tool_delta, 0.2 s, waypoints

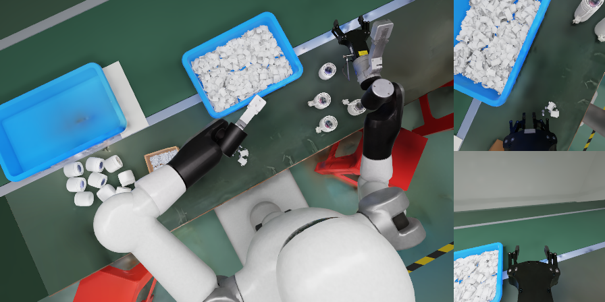R 374 879 437, -17 26 95, 98 0 17, 69. L 7 1045 102, 0 99 14, 80 8 -60, 18. Camera 1132, 0 100 5, 100 0 0

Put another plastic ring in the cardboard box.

R500500500 L466535516494492499500
